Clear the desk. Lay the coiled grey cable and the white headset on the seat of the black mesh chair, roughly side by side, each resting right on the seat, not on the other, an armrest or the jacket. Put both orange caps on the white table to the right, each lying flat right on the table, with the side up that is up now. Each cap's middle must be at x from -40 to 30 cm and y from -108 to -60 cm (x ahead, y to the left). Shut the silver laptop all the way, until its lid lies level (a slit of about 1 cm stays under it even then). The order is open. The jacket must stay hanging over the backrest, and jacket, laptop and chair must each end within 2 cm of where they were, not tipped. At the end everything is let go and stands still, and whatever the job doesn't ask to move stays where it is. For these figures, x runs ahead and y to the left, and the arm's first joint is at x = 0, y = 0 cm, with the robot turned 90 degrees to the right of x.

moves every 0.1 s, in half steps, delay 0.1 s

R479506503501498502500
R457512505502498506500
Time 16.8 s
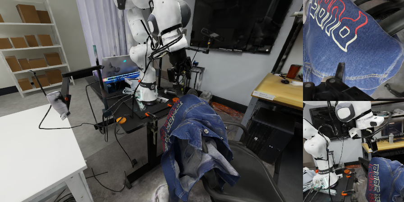C530 R538559388531595501568477569088e471458491

R421524509503496510500
R395530513503494513500
R367538519506492516500
R349544523506490516500
R332550531506490519500
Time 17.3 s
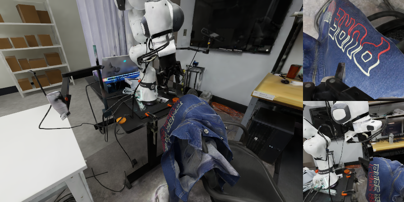C530 R522564389524597505568480570088e472458493

R324554534506488519500
R322560541507488520500
R324566543507488520500
R326574546507488520500
R329582546507488520500
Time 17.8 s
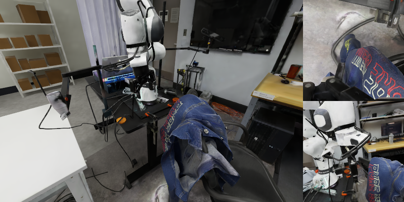C530 R489576395511599510566485574088e473458496

R339590545507488520500
R349598545507488520500
R371600547506488519500
R388598548506488516500
R414592547505490512500
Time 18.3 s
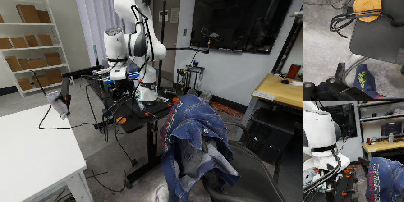C530 R460591403499599513562491578088e476456491

R432586547503492510500
R453574540504492507500
R469562537502494506500
R481542524503494503500
R486524514
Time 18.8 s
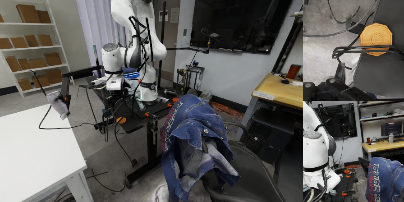C530 R450605411495599514560492580088e478454478

R491512508
R493506504
R493504501
R493504501
R493504504
